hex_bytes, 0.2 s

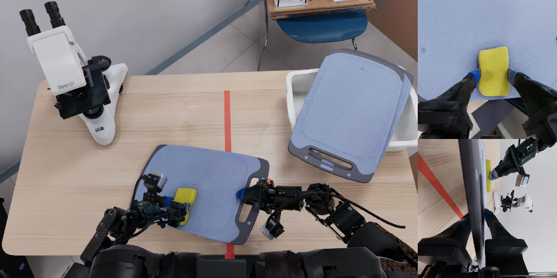R 29 855 216, -90 41 16, -39 -91 15, 7. L -128 894 208, 55 74 38, 83 -43 -36, 51. Camera 994, -5 91 40, 100 6 0

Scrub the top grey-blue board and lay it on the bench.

800800800800800800FFF7FB6897F2861804768E45
